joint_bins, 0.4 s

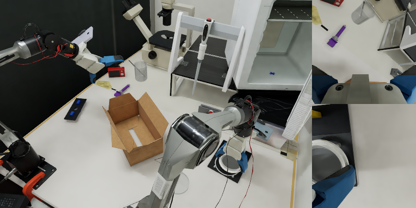R joints -22 108 -81 -5 58 133, 368 -423 35, 11 -3 -99, -20 -98 1, 88. L joints -14 84 -76 -2 46 86, 425 163 220, 66 -24 -71, 41 -68 61, 45. Camera -208 -416 820, 63 35 -69, 48 -88 -1

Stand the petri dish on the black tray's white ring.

128 128 128 128 128 128 136 128 128 128 128 128 128 82
